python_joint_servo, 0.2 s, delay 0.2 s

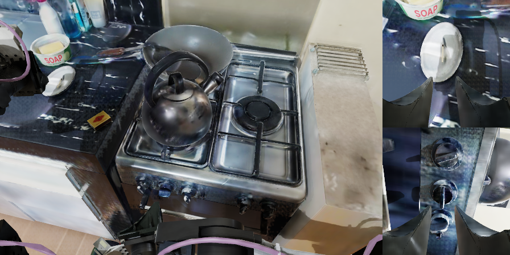R joints 88 168 80 69 73 -74, 190 111 -113, 97 23 -10, 8 6 99, 30. L joints 20 100 46 32 15 5, 452 427 91, 93 5 -36, 6 -100 1, 29. Camera -77 -4 549, 63 4 -77, 4 -100 -2
right.servo_j([1.530, 2.932, 1.391, 1.207, 1.278, -1.295])
right.gripper.move(0.030)
left.servo_j([0.342, 1.737, 0.799, 0.553, 0.263, 0.090])
left.gripper.move(0.029)

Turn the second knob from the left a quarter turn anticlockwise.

left.servo_j([0.353, 1.712, 0.782, 0.548, 0.276, 0.102])
left.gripper.move(0.030)
